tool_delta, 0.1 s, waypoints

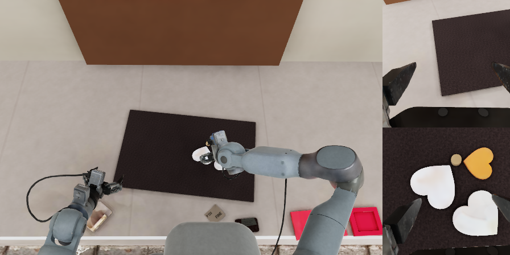R 97 1293 559, -14 90 41, 94 0 34, 97. L -300 1162 433, 21 58 79, 96 3 -28, 101. Camera 1353, 0 88 47, 100 0 0

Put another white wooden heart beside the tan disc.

R480512495500499502499
